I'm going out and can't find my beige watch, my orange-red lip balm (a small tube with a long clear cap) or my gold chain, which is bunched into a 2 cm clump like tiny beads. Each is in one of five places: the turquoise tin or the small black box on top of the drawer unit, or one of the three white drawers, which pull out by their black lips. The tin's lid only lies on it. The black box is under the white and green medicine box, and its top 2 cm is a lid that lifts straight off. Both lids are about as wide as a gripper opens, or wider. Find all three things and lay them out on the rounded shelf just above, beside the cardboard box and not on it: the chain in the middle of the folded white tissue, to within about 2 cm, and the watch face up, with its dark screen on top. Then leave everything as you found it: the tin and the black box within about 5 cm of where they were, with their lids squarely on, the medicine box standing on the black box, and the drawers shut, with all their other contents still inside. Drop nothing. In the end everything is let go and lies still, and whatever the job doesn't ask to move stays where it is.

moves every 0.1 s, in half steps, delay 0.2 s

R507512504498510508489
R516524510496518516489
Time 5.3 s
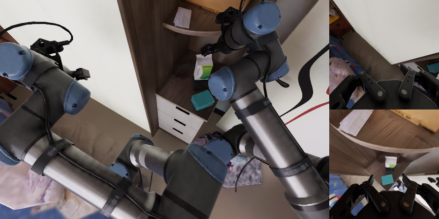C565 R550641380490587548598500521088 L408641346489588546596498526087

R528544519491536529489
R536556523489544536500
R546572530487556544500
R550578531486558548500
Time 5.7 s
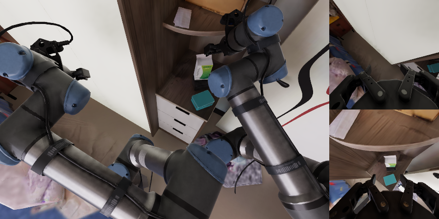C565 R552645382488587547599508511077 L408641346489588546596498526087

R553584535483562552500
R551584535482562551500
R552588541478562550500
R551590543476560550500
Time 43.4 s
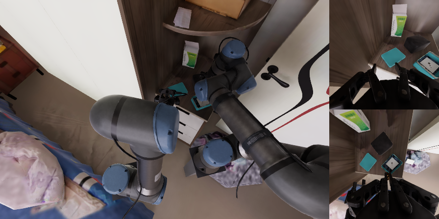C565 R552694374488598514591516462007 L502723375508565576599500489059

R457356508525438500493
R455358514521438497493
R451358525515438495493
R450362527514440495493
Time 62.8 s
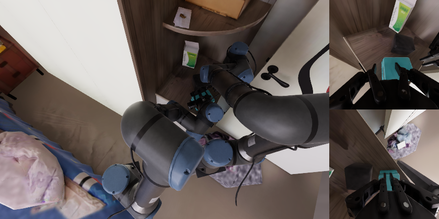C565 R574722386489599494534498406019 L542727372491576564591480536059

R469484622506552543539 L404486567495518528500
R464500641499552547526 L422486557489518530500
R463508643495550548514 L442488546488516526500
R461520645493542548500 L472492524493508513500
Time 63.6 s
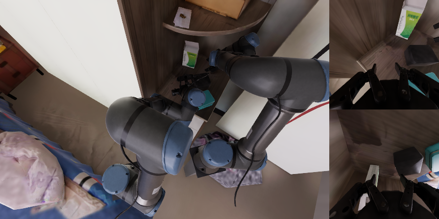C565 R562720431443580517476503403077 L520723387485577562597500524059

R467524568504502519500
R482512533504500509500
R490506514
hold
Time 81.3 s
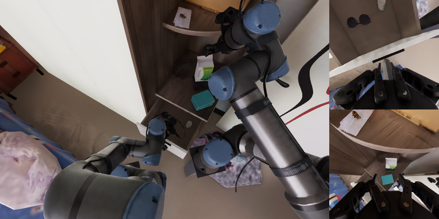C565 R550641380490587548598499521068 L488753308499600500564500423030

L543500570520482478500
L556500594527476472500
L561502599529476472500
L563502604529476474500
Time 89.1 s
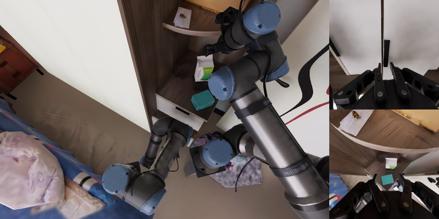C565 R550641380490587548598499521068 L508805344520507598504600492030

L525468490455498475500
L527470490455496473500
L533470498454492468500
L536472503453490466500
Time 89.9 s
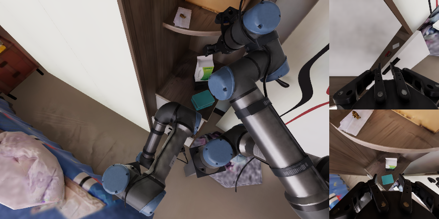C565 R550641380490587548598499521068 L518796342526552581539571441030

L551502527450480461500
L555506528449478463500
L554514525448476467500
L550520522452476470500
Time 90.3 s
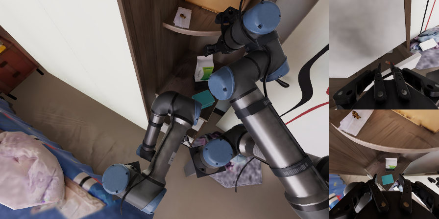C565 R550641380490587548598499521068 L527795346532569565560539430030

L539534518459480476500
L534542512465484481500
L518550504481492491500
L506554499493496496500
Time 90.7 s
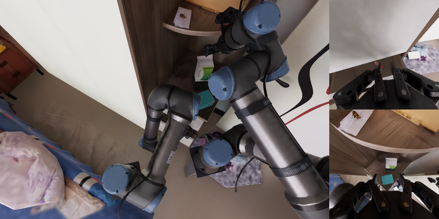C565 R550641380490587548598499521068 L535799349537578550573509432030

L491540486
L487520478
L474504461492500508500
L467502449484500515500
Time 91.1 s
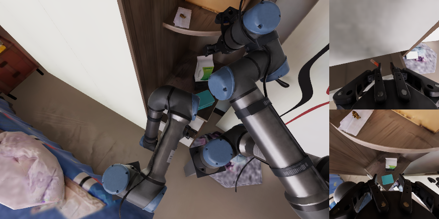C565 R550641380490587548598499521068 L536808348539581545575500434030

L454502427474500523500
L452500418472500524500
L445500411469500527500
L447500411469500527500
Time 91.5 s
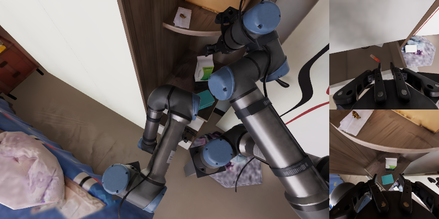C565 R550641380490587548598499521068 L530808338531588536576500435030

L445500411469500525500
L445500411469500525500
L453500423474500523500
L462500435479500520500
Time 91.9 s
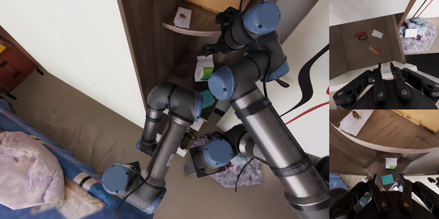C565 R550641380490587548598499521068 L520809322515597517576500434030

L480500464489500512500
L490500483495500505500
hold
hold
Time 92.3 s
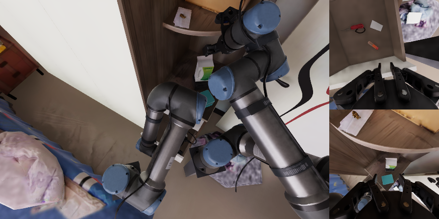C565 R550641380490587548598499521068 L514809312504600505576500434030

hold
hold
L501480502
L505460505
L508454516500492498511
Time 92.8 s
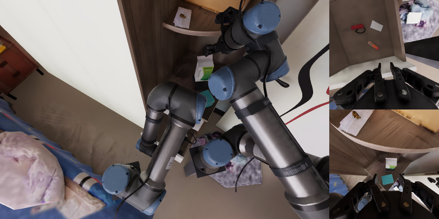C565 R550641380490587548598499521068 L514808312504600505576500434030

L510464525501484496511
L511490538499470494511
L514508545499462494500
L512538552501452496500
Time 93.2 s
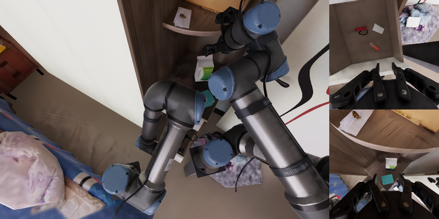C565 R550641380490587548598499521068 L515802315505600506580499439041

L510556552500448500500
L502588552503442503500
L498608549503438505500
L489618536509442504500
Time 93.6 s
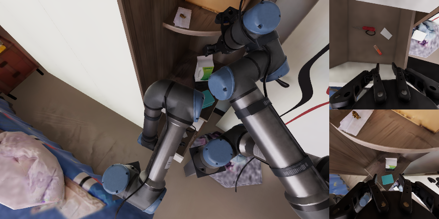C565 R550641380490587548598499521068 L517809324505600508594498465041

L489610528509446504500
L487586511512460501500
L488568505511466498500
L492534500509484498500
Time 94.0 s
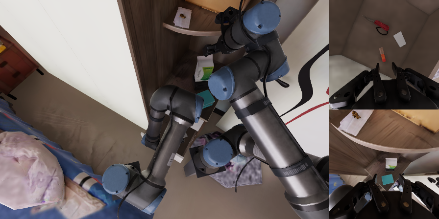C565 R550641380490587548598499521068 L515829330499599513600501500041

L498516501502492500500
hold
hold
L501498502
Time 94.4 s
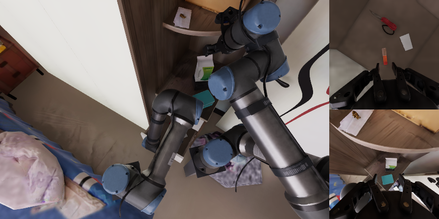C565 R550641380490587548598499521068 L514835330498598517599500511041

L501498502
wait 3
L501514515502494499500
L501528529502490499500
L499552531500490500500
L495562519
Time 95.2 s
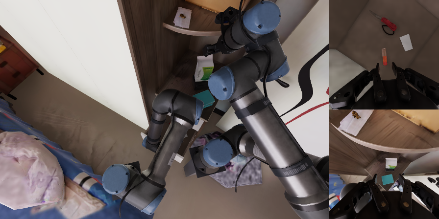C565 R550641380490587548598499521068 L514836332498598517599500513041

L496564509
L496554507
L497540503
L496530501
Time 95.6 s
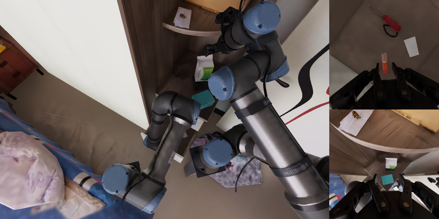C565 R550641380490587548598499521068 L514845336497598517599500516041

L496516499500500500460
L499508498500500500460
L499502498500500500460
L499502498500500500475
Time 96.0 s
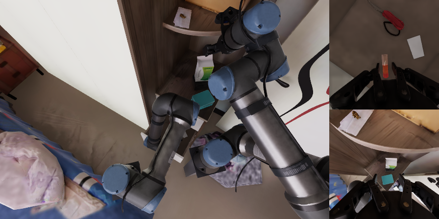C565 R550641380490587548598499521068 L514850337497598517599500516033

L499502498500500500484
L499502498500500500484
L497504495498500500484
L497504495
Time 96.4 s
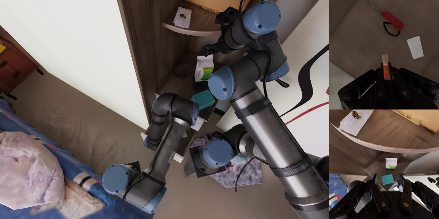C565 R550641380490587548598499521068 L514850337497598518599500516016

L499502496
L499502496
L499502496
L499502496
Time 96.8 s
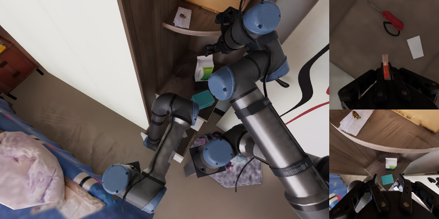C565 R550641380490587548598499521068 L514850337498598518599499516016

L499502498
L499502498
L499502498
L499502496
L499502496
L499502498
L499502498
L499502498
L499502498
L499502498
L499502496
L499502498
L499480498
L499456498
L498420500
L500404502
L500380510500494502490
L500370518500488502490
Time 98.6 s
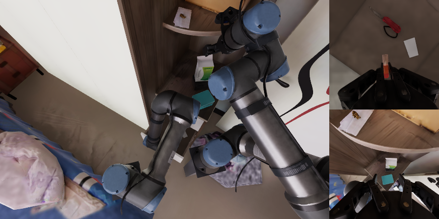C565 R550641380490587548598499521068 L513841336498598517599500516016

L498356526501484502490
L498354526502484500490
L497350530502482500490
L497350530502482499490
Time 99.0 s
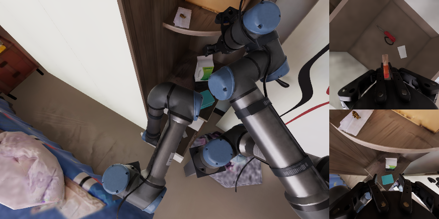C565 R550641380490587548598499521068 L513818339495598517597501523016

L497350530505482497490
L497350530505482497490
L500350533505482497490
L500350535504482499490
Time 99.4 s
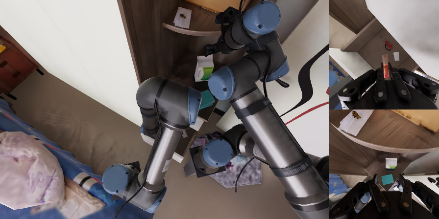C565 R550641380490587548598499521068 L513794344494598518595500532016

L500352535504484499490
L501352537502484499490
L503352540503484497490
L503352540503484497490
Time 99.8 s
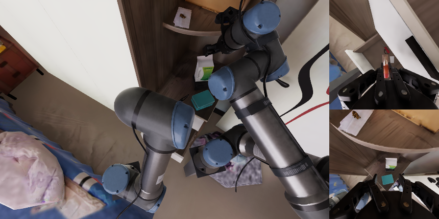C565 R550641380490587548598499521068 L513764350493598520590498543016

L501352537503484497490
L501350537500484498490
L501350539500484498490
L501350539501484496490
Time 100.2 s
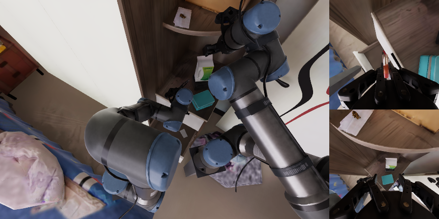C565 R550641380490587548598499521068 L513737357493598521585495552016

L501352537501484496490
L502352535501484496490
L501352537503484497490
L501350537505482495490
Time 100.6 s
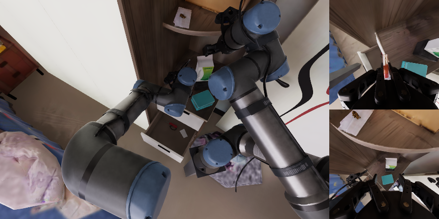C565 R550641380490587548598499521068 L514710364493598520580494560016

L501350537505480495490
L502350535505480495490
L502352535507480498490
L504352536509478496490
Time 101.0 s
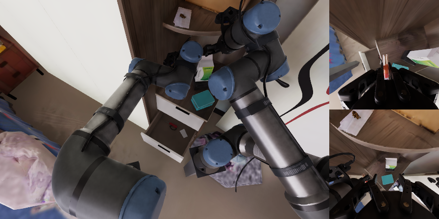C565 R550641380490587548598499521068 L514683371493597522572490569016

L505352538511476497490
L509354539511476497490
L513356542511476498490
L516358545511476497490
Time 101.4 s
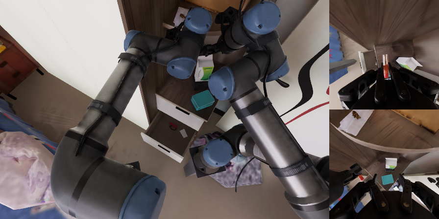C565 R550641380490587548598499521068 L515656377492596526561484577016

L522370553509478496490
L530380556508482494490
L544406566505490497490
L555426571
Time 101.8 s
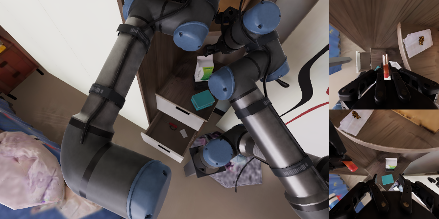C565 R550641380490587548598499521068 L518631386490594531549477584016

L570458585499504496490
L579474591498508493490
L571496583496510491490
L557504569496508491490
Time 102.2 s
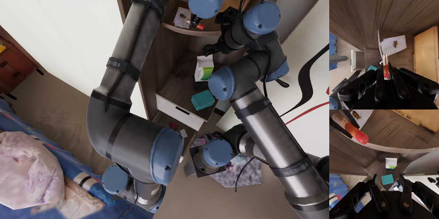C565 R550641380490587548598499521068 L529618400492594533547475585016

L534524545496506493490
L521536534
L507540514
L504532509
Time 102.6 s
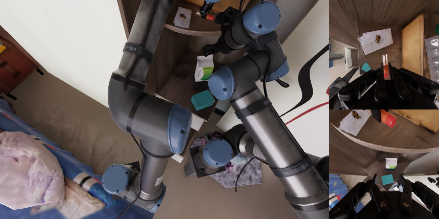C565 R550641380490587548598499521068 L538620411498595531550474583016

L500516502500500500514
L500502500500500498514
L499498498500500498514
L500498500500500500507
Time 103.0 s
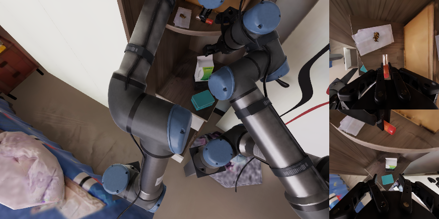C565 R550641380490587548598499521068 L539625413498595531550475583016

hold
hold
hold
hold
